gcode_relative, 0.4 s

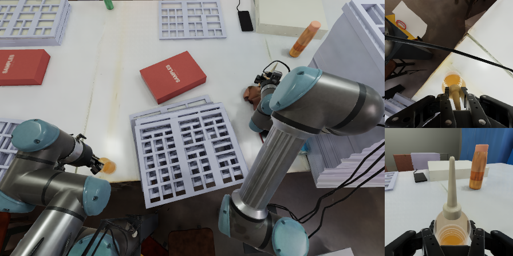R 709 -459 51, 81 -36 -47, -41 -91 0, 61. L 287 347 121, 0 0 -100, 76 65 0, 26. Camera 133 19 804, 37 -6 -93, -7 -100 4

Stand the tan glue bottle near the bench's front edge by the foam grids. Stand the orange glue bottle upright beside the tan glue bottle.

T1 G91 G1 X-8.5 Y22.1 Z73.2 A0.0 B0.1 C2.4 S20.5
T2 G91 G1 X-0.7 Y9.9 Z14.4 A0.0 B0.0 C0.0 S0.3
